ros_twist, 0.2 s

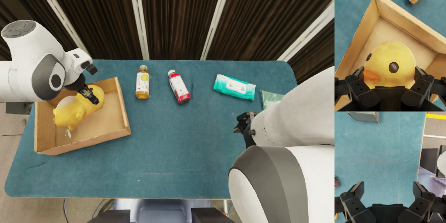R 329 -245 306, -2 -2 -100, -100 -2 2, 85. L 567 269 169, 1 -2 -100, -69 -73 1, 80. Camera 266 -38 757, 36 -1 -93, -2 -100 0

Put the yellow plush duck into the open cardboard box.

right_twist: {linear: {x: 0.000, y: 0.000, z: 0.000}, angular: {x: 0.00, y: 0.00, z: 0.00}}
right_gripper: {position: 0.085}
left_twist: {linear: {x: 0.005, y: 0.008, z: -0.172}, angular: {x: 0.00, y: 0.02, z: 0.00}}
left_gripper: {position: 0.041}
